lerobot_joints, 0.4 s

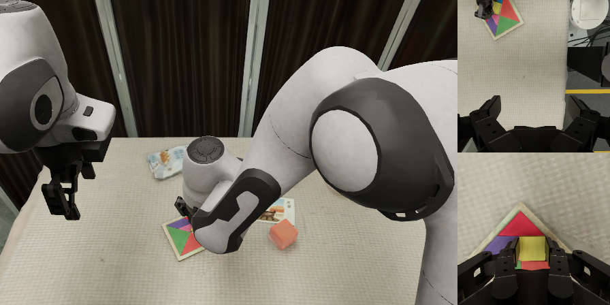R joints 15 25 15 -134 -33 166 32, 457 54 32, 18 6 -98, -29 -95 -11, 32. L joints -1 -40 1 -153 1 112 45, 329 252 304, -1 0 -100, -100 1 1, 85. Camera -49 12 784, 71 -3 -70, -1 -100 3
{"right_j1.pos": 15.5, "right_j2.pos": 24.5, "right_j3.pos": 14.6, "right_j4.pos": -133.9, "right_j5.pos": -33.0, "right_j6.pos": 166.2, "right_j7.pos": 32.2, "right_grip.pos": 37, "left_j1.pos": -0.7, "left_j2.pos": -40.4, "left_j3.pos": 0.8, "left_j4.pos": -153.2, "left_j5.pos": 0.6, "left_j6.pos": 112.0, "left_j7.pos": 45.2, "left_grip.pos": 100}

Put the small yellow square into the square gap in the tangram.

{"right_j1.pos": 15.7, "right_j2.pos": 24.0, "right_j3.pos": 14.4, "right_j4.pos": -134.9, "right_j5.pos": -33.4, "right_j6.pos": 166.7, "right_j7.pos": 32.7, "right_grip.pos": 0, "left_j1.pos": -0.7, "left_j2.pos": -40.4, "left_j3.pos": 0.8, "left_j4.pos": -153.2, "left_j5.pos": 0.6, "left_j6.pos": 112.0, "left_j7.pos": 45.2, "left_grip.pos": 100}
